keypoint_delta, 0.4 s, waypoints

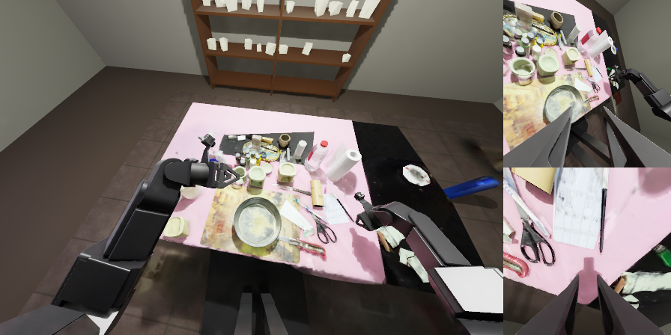R 471 677 117, 0 100 1, 93 0 37, 27. L -59 408 201, 74 63 23, 66 -65 -38, 44. Base. Camera 776, 0 87 50, 100 0 0

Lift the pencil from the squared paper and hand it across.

R517531542498501499506501504 L500500500497503501503497498 B500500500
